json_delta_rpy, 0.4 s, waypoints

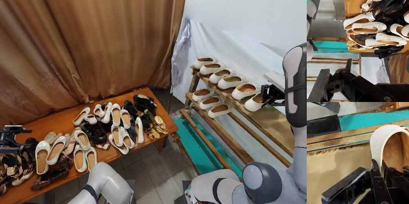R 285 -488 642, 5 7 -100, 94 32 7, 9. L 174 693 465, 36 -61 -71, 86 51 0, 88. Camera -129 70 1092, 68 -2 -73, 0 -100 3

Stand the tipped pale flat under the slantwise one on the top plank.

{"right": {"position": {"x": 35.8, "y": -38.1, "z": -18.8}, "rotation": {"roll": -3.2, "pitch": 0.0, "yaw": -2.0}, "grip": 0.00}, "left": {"position": {"x": 0.1, "y": 0.1, "z": 0.3}, "rotation": {"roll": 0.3, "pitch": -0.1, "yaw": 0.0}}}
